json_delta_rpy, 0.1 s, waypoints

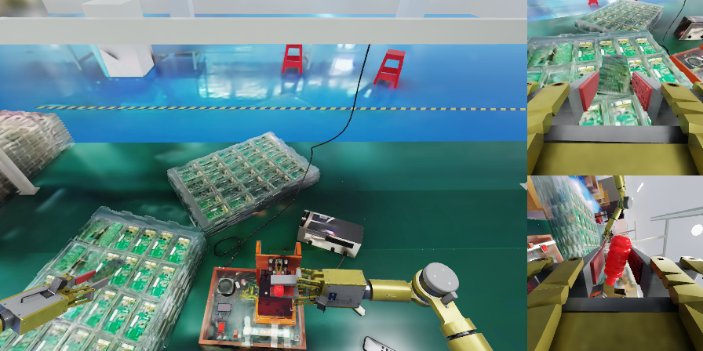R 323 -33 334, 3 100 0, 20 0 98, 34. L 392 488 215, 73 -34 -60, -41 -91 2, 46. Base. Camera 59 -1 941, 74 0 -68, 1 -100 0

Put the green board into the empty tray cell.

{"right": {"position": {"x": 0.5, "y": -0.4, "z": -9.5}, "rotation": {"roll": -0.1, "pitch": -7.7, "yaw": 0.0}, "grip": 0.38}, "left": {"position": {"x": 3.4, "y": 23.8, "z": -0.9}, "rotation": {"roll": 0.7, "pitch": 0.5, "yaw": 4.2}, "grip": 0.48}}
